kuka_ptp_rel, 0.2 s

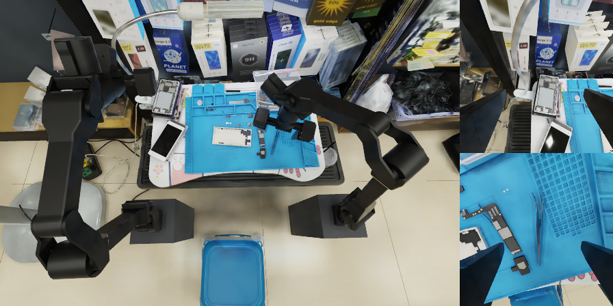R joints 35 105 75 -59 0 55, 270 -116 63, 0 1 -100, -33 -94 -1, 86. L joints 1 70 73 -45 1 0, 350 313 284, 75 -1 -66, 0 -100 1, 85. Camera -30 53 788, 31 0 -95, -3 -100 -1

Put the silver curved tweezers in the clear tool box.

R: PTP_REL {A1 0.62, A2 0.67, A3 0.11, A4 -0.56, A5 0.17, A6 0.73}
L: GRIP(85.9)
